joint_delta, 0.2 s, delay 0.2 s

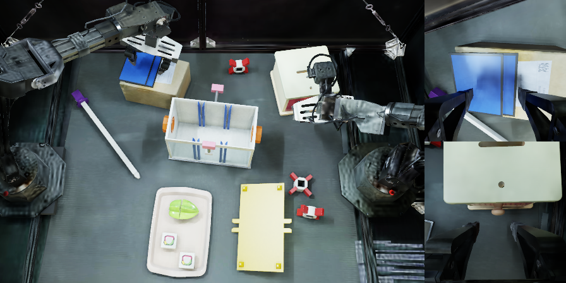R joints -28 -25 59 -32 43 77, 177 -294 90, 46 7 -89, 13 -99 -1, 46. L joints 38 25 -11 9 84 -40, 293 150 119, 4 20 -98, -24 -95 -20, 62. Camera -308 -24 1066, 37 0 -93, 0 -100 0

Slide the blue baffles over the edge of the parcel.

R500500500500500500499 L514482513504495510501
